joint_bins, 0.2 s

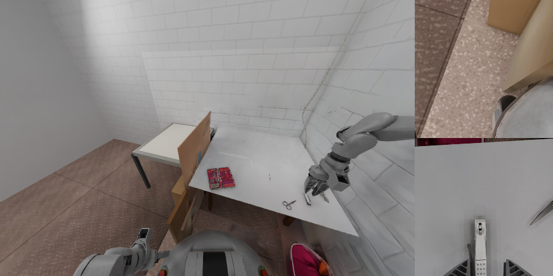R joints 80 -76 -157 -82 -38 58 33, 394 -507 59, 0 0 -100, 36 93 0, 26. L joints 92 8 -9 -129 -7 71 -7, 216 290 -192, 28 -3 -96, 0 -100 3, 119. Base. Camera 45 27 626, 84 0 -55, 0 -100 0

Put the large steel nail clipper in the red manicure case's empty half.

126 129 129 133 124 131 122 59 128 128 128 128 128 128 128 252 128 128 128
